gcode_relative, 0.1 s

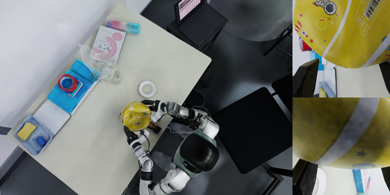R 338 -89 149, 84 33 -43, 47 -4 88, 63. L 332 83 149, 82 -35 -45, -47 2 -88, 64. Camera 194 104 1284, 14 -20 -97, -82 -58 0

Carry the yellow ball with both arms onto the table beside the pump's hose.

T1 G91 G1 X-3.8 Y13.6 Z-3.7 A-0.2 B0.1 C0.6 S63.1
T2 G91 G1 X-5.8 Y13.3 Z-4.0 A-0.1 B0.1 C0.4 S63.4
